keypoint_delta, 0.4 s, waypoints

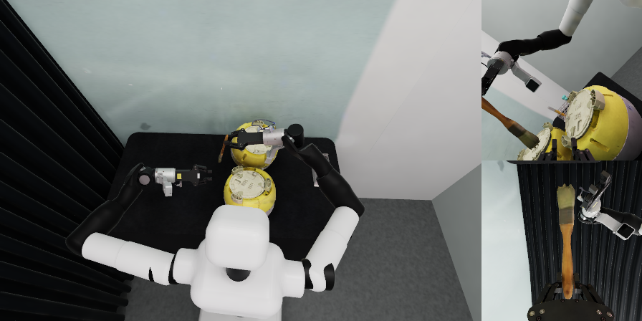R -51 878 643, -97 21 8, -8 1 -100, 18. L -128 1038 583, 99 13 8, -5 78 -63, 23. Camera 1346, 0 85 53, 100 0 0

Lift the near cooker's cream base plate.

R500500500499501482501500518 L536558459492516544498509508
